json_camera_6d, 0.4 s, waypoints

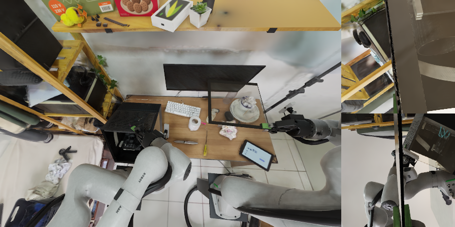R 417 57 551, -100 -5 7, 4 43 90, 5. L -189 79 636, -73 -37 57, 2 82 57, 6. Camera 971, -4 -43 -90
{"right": {"position": [0.417, 0.057, 0.551], "rotation": [0.079, -0.903, 0.423, 0.041, 0.427, 0.903], "gripper": 0.005}, "left": {"position": [-0.189, 0.079, 0.636], "rotation": [0.680, -0.426, 0.597, 0.020, 0.825, 0.565], "gripper": 0.006}}

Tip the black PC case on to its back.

{"right": {"position": [0.417, 0.057, 0.551], "rotation": [0.079, -0.903, 0.423, 0.042, 0.427, 0.903], "gripper": 0.000}, "left": {"position": [-0.189, 0.077, 0.634], "rotation": [0.679, -0.427, 0.598, 0.015, 0.821, 0.570], "gripper": 0.000}}
